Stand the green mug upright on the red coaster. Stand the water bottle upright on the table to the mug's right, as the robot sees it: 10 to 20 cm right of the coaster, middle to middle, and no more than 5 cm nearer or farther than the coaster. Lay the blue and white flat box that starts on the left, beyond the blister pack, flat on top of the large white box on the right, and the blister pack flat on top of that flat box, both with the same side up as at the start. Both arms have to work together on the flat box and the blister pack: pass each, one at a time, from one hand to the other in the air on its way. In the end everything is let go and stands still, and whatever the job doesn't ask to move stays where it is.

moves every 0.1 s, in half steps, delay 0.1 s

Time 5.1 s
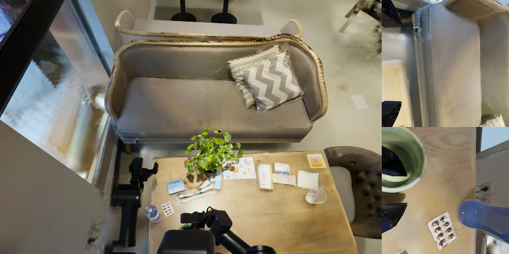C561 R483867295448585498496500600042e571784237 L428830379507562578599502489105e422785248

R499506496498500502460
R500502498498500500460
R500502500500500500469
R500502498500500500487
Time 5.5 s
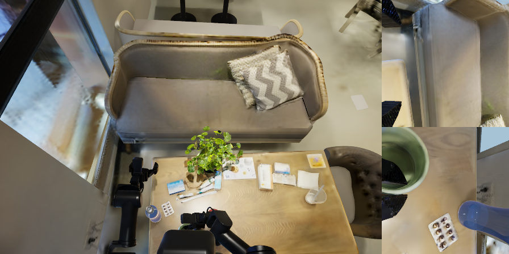C561 R483868294447585498496500600016e570784237 L428830379507562578599502489105e422785248

R502502498500500500486
R502502498500500500486
R502490498
R502478498
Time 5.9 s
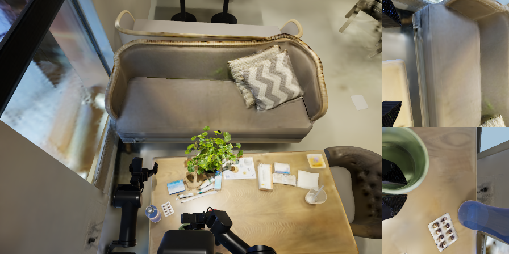C561 R483868294447585498496500600016e571784237 L428830379507562578599502489105e422785248

R498462500
R494454503
R497458505
R498464502
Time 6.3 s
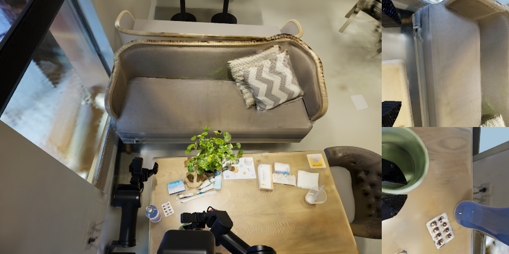C561 R483861294447585497496501600016e572784236 L428830379507562578599502489105e422785248

R498478502
R496488503
R498496500
R498496500
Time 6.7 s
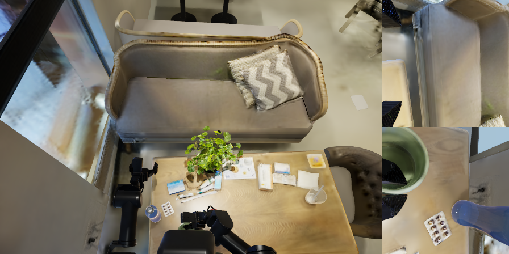C561 R483858294447585498496500600016e573783236 L428830379507562578599502489105e422785248

R498496502
R498496502
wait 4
R509498507
R520498511
R544498526
R560498536
R589500554
